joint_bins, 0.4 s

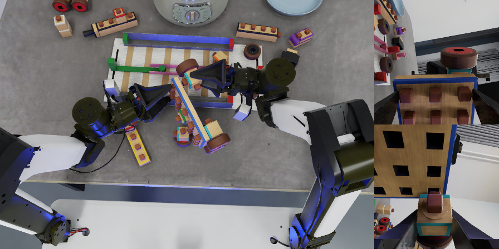R joints 17 109 50 76 -72 -83, 338 -28 200, -1 100 7, -15 -7 99, 31. L joints -28 97 26 73 34 -81, 311 33 166, 48 -88 2, -14 -5 99, 77. Camera -2 -28 795, 35 2 -94, 3 -100 -1

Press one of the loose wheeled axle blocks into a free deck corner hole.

128 127 129 123 128 124 0 128 128 128 128 128 128 104
